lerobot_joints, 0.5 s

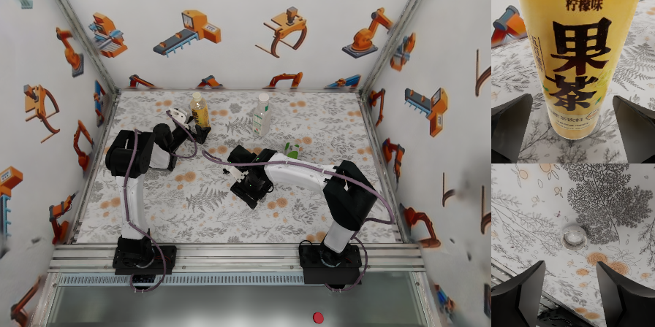R joints 52 98 66 -49 -3 0, 183 -64 61, 6 16 -98, 80 -60 -5, 57. L joints -7 129 54 74 30 1, 518 160 62, 81 -58 -1, -58 -81 3, 91. Camera -168 -19 944, 49 -1 -87, -1 -100 1
{"right_j1.pos": 52.1, "right_j2.pos": 97.8, "right_j3.pos": 66.3, "right_j4.pos": -48.7, "right_j5.pos": -2.8, "right_j6.pos": -0.1, "right_grip.pos": 59, "left_j1.pos": -7.3, "left_j2.pos": 129.5, "left_j3.pos": 54.3, "left_j4.pos": 74.1, "left_j5.pos": 29.6, "left_j6.pos": 0.7, "left_grip.pos": 95}

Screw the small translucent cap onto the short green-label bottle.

{"right_j1.pos": 52.8, "right_j2.pos": 103.0, "right_j3.pos": 67.3, "right_j4.pos": -47.6, "right_j5.pos": -0.3, "right_j6.pos": 0.4, "right_grip.pos": 60, "left_j1.pos": -2.8, "left_j2.pos": 110.6, "left_j3.pos": 42.3, "left_j4.pos": 67.3, "left_j5.pos": 35.2, "left_j6.pos": -0.8, "left_grip.pos": 95}
